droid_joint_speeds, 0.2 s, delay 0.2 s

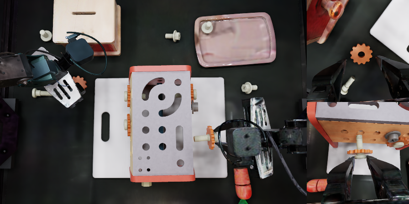R joints 2 -23 53 1 20 -7, -9 -136 129, -2 62 -79, 99 10 6, 23. L joints 26 -7 50 7 38 -17, 131 226 35, 11 -13 -99, -78 -63 0, 60. Camera 1 4 698, 12 1 -99, 0 -100 -1

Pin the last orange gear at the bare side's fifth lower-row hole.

[0.00, 0.01, 0.01, 0.00, -0.01, 0.00, 1.00, 0.00, 0.00, 0.00, 0.00, 0.00, 0.00, 0.00]
